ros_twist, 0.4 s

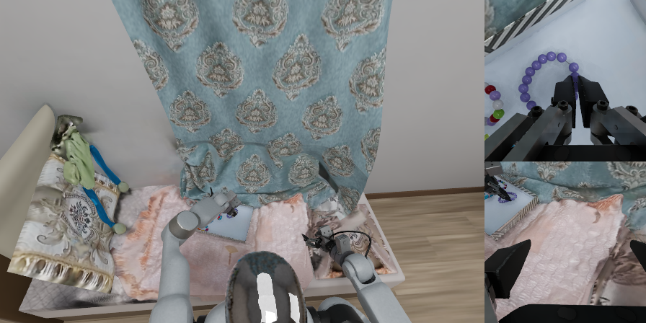R 413 -315 275, 77 25 -58, 30 -95 -2, 98. L 663 35 33, 26 -29 -92, -77 -64 -2, 8. Camera -69 42 1345, 66 -4 -75, -7 -100 0

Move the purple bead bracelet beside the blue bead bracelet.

right_twist: {linear: {x: 0.000, y: 0.000, z: 0.000}, angular: {x: 0.00, y: 0.00, z: 0.00}}
right_gripper: {position: 0.098}
left_twist: {linear: {x: -0.011, y: 0.006, z: 0.045}, angular: {x: 0.01, y: 0.02, z: 0.01}}
left_gripper: {position: 0.001}
